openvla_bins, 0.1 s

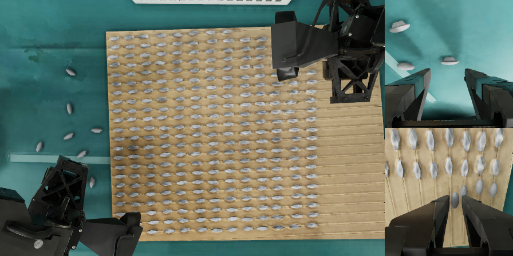R 220 -113 647, 0 -4 100, -5 -100 -3, 6. L -221 112 660, -28 -7 96, -37 93 -4, 29. Camera 686, -3 -5 -100

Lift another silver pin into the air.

128 128 128 128 128 128 13 128 128 128 128 128 128 128
